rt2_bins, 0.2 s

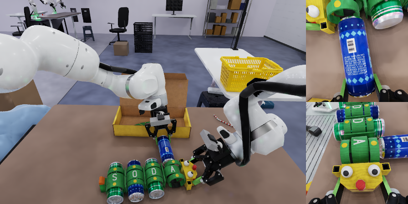R 288 -139 27, -12 78 -62, 99 15 0, 74. L 444 -38 31, -32 -16 -93, -16 98 -12, 54. Camera -113 2 595, 84 1 -54, 2 -100 1

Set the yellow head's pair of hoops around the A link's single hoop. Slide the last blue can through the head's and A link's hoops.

0 128 132 126 128 128 128 155 128 128 128 128 128 128 217
